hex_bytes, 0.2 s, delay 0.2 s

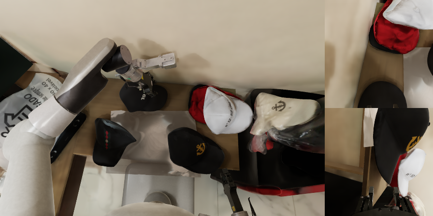R 252 774 -32, -15 35 92, -5 -93 35, 39. L -32 700 315, 42 90 5, 10 1 -99, 44. Camera 818, 1 95 30, 100 -1 0

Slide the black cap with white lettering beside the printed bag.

8008008008008008006CA76A8058D780A8028055B0
